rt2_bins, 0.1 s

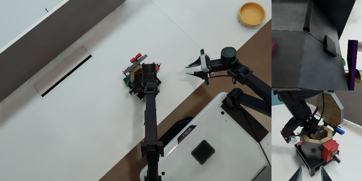R 274 -181 229, 61 76 -24, 79 -62 3, 27. L 421 5 135, 45 -3 -89, 5 100 -1, 4. Camera 204 200 1200, 17 -13 -98, -69 -73 -2

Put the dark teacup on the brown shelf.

0 128 128 128 128 128 129 175 128 128 128 128 128 128 255
